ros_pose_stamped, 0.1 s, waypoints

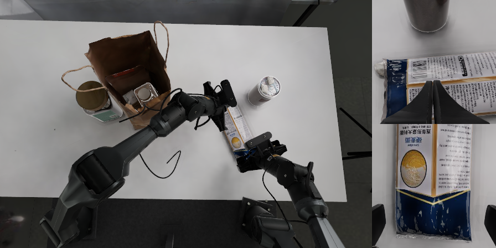R 219 -282 51, 27 12 -96, 42 -91 0, 99. L 373 -189 83, 21 -62 -75, -95 -32 0, 0. Camera 194 -42 747, 17 -2 -99, 1 -100 2
right_pose: {position: {x: 0.2192, y: -0.2821, z: 0.0506}, orientation: {x: -0.966, y: -0.210, z: -0.146, w: 0.032}}
right_gripper: {position: 0.0991}
left_pose: {position: {x: 0.3726, y: -0.1895, z: 0.0832}, orientation: {x: 0.760, y: -0.546, z: 0.286, w: 0.205}}
left_gripper: {position: 0.0000}

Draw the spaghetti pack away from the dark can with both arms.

right_pose: {position: {x: 0.2192, y: -0.2826, z: 0.0504}, orientation: {x: -0.966, y: -0.213, z: -0.145, w: 0.032}}
right_gripper: {position: 0.0998}
left_pose: {position: {x: 0.3707, y: -0.1995, z: 0.0712}, orientation: {x: 0.760, y: -0.547, z: 0.289, w: 0.200}}
